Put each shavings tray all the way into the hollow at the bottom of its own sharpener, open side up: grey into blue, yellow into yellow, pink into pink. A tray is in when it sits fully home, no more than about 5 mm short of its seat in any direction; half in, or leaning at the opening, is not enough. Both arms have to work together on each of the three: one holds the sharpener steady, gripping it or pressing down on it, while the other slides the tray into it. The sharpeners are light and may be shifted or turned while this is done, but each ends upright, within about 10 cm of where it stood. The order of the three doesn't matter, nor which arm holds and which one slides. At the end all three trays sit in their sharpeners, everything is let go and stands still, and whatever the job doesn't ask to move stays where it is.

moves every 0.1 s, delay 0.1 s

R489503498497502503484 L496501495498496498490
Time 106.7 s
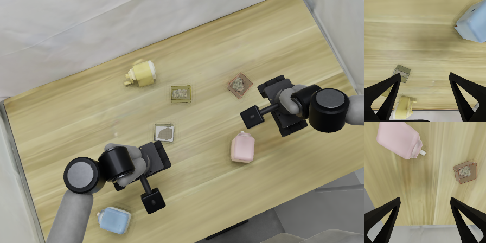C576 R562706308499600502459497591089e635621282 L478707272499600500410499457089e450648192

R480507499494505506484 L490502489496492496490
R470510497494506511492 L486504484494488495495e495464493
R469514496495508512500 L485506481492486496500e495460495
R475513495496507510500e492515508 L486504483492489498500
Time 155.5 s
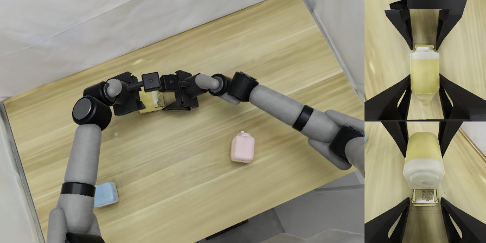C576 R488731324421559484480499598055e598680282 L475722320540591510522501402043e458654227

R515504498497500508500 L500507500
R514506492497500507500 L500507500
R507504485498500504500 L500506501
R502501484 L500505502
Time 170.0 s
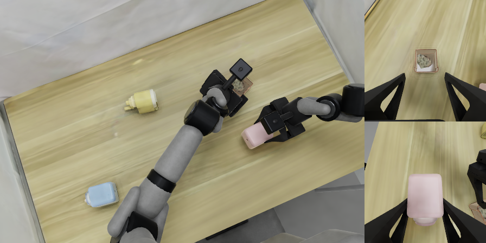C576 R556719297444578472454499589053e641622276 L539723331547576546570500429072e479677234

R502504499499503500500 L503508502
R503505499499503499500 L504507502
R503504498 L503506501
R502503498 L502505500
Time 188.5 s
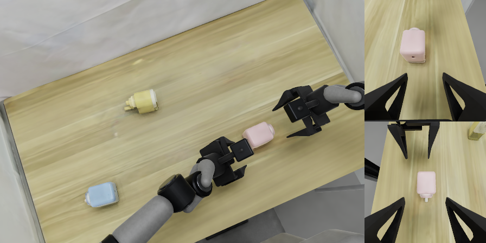C576 R566705301443578474458500591073e644610267 L541720283567567533543500410064e455653207

hold
hold
hold
hold
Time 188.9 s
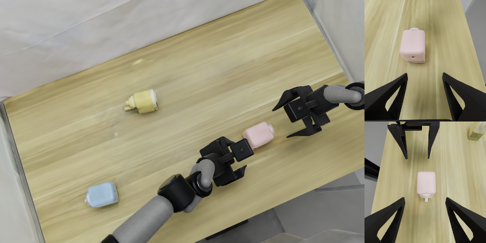C576 R566705301443578474458500591073e644610267 L541720283567567533543500410064e455653207

done
